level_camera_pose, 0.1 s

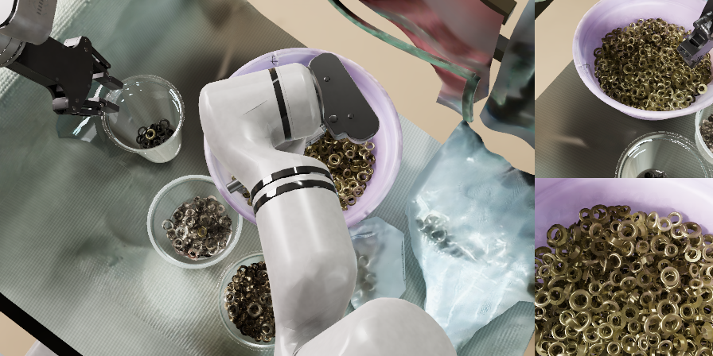R 23 714 168, 6 100 4, 52 0 -85, 5. L -185 605 255, 46 88 -3, -8 0 -100, 25. Camera 800, 1 97 25, 100 -1 0
R506679292506600504552500415005 L454651314546588497492500400025

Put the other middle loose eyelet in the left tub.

R503668291506600505553501415000 L454651314546588496492500400026
